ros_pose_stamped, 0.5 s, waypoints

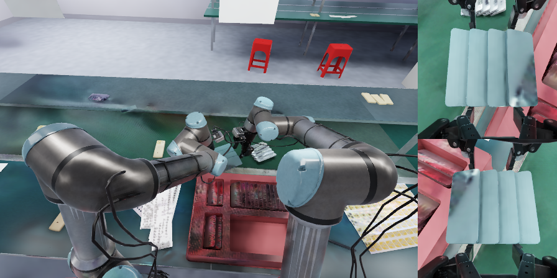R 618 -45 113, -6 25 -97, 88 46 7, 61. L 548 85 107, 11 -22 -97, -89 -46 0, 62. Camera -69 62 895, 70 5 -71, 7 -100 1
right_pose: {position: {x: 0.6178, y: -0.0445, z: 0.1129}, orientation: {x: -0.509, y: -0.851, z: -0.095, w: 0.091}}
right_gripper: {position: 0.0609}
left_pose: {position: {x: 0.5484, y: 0.0852, z: 0.1073}, orientation: {x: 0.848, y: -0.515, z: 0.106, w: 0.064}}
left_gripper: {position: 0.0619}

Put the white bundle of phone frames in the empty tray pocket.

right_pose: {position: {x: 0.4054, y: -0.1251, z: 0.1142}, orientation: {x: -0.619, y: -0.774, z: -0.112, w: 0.077}}
left_pose: {position: {x: 0.3743, y: 0.0131, z: 0.1094}, orientation: {x: 0.769, y: -0.627, z: 0.100, w: 0.080}}
left_gripper: {position: 0.0612}
